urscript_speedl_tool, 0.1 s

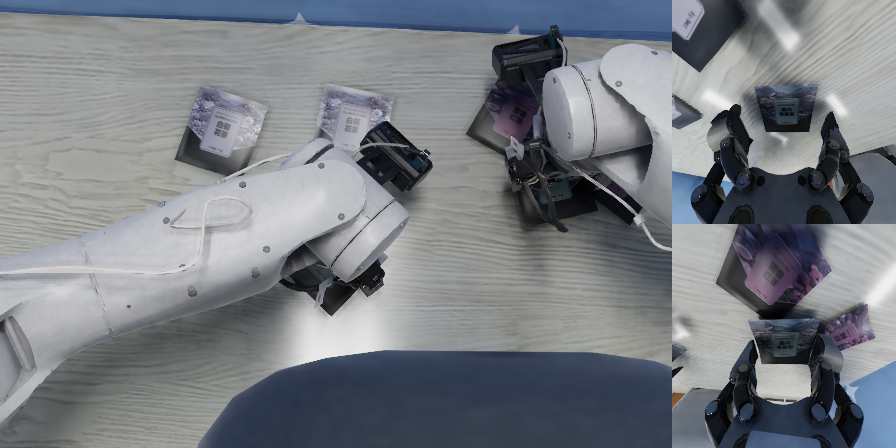R 228 999 225, 0 100 0, 97 0 23, 75. L 1 1007 142, 0 100 1, 73 0 -69, 99. Camera 1030, 0 99 17, 100 0 0

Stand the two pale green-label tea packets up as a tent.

speedl(in_tool([0.000, 0.000, 0.000, 0.00, 0.00, 0.00]), a=5) # right
rq_move(120) # right
speedl(in_tool([-0.005, -0.009, 0.023, 0.01, -0.05, 0.03]), a=5) # left
rq_move(81) # left
